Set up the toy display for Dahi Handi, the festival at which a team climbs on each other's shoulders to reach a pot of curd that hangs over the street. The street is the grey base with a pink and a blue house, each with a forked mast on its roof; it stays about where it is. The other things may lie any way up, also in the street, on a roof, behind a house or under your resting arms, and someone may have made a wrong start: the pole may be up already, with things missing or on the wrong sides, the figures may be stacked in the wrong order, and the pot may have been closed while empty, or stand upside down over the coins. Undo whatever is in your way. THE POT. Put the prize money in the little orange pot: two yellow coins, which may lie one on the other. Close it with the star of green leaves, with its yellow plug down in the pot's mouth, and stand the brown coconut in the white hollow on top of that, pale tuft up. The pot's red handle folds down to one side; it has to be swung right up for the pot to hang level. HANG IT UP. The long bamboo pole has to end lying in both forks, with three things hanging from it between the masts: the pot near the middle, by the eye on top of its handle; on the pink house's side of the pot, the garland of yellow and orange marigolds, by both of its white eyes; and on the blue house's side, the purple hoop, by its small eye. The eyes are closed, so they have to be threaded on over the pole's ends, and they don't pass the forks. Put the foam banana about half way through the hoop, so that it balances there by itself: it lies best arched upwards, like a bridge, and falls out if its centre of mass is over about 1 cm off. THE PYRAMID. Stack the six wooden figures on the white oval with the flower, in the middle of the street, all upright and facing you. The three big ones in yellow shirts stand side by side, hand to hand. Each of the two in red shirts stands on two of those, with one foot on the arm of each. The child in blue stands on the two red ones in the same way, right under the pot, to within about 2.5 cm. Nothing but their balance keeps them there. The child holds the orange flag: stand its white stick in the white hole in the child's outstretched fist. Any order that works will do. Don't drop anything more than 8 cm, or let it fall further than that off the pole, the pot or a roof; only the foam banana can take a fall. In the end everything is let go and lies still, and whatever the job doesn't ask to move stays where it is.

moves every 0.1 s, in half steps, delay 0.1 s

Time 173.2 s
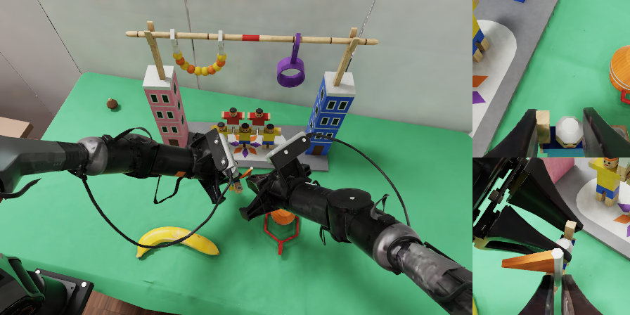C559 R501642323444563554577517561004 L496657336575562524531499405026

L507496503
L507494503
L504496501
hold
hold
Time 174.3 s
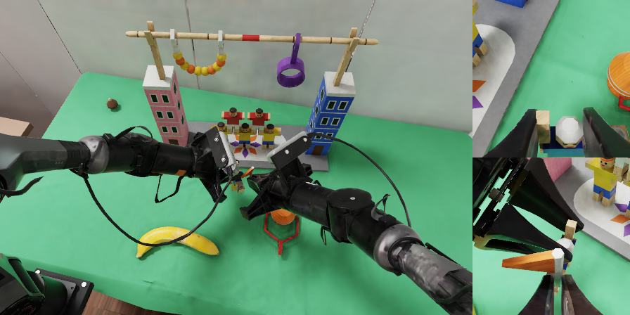C559 R502642323447564555579516559004 L497656336576560523531497405026

R505482503503512487497
R501482506506512488497
R501484506508512490497
R499488506510510492497
R495492507511510493497
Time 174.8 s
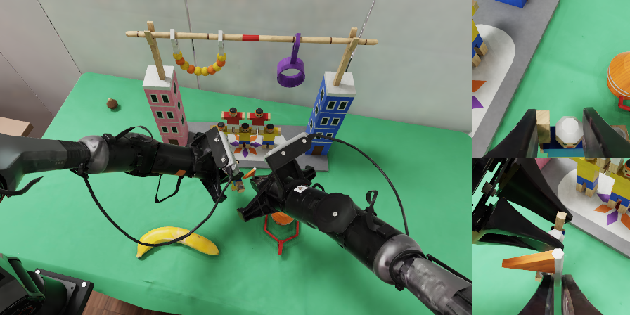C559 R503640322456568559584508553004 L497656336576560523531497405026

R495500505509508496497
R493506504508506498497
R491512504508502500497
R489516507509500502497
R487520507506502501497
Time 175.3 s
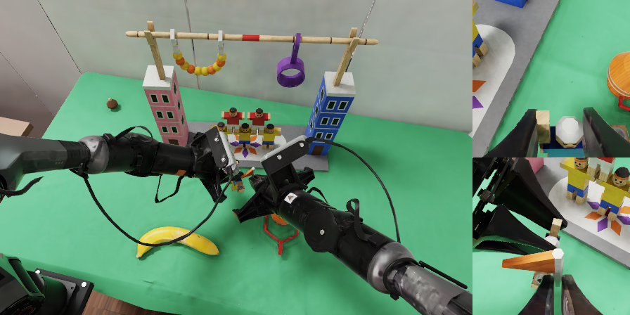C559 R502641323460565565586504550004 L497656336576560523531497405026

R489516507503496505497
R490516508502492508497
R486518509499490513497
R484522510497488513497
R477522507493484514497
